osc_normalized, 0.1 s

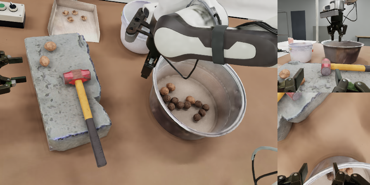R 455 -246 202, -1 -2 -100, 89 -46 0, 55. L 445 133 179, 23 -97 -5, -97 -23 1, 66. Camera -18 11 847, 49 -28 -83, -12 -96 25

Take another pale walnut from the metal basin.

[0.003, -0.087, 0.005, 0.003, -0.001, 0.098, -0.24, -0.017, 0.004, 0.012, -0.010, -0.003, -0.002, -0.50]
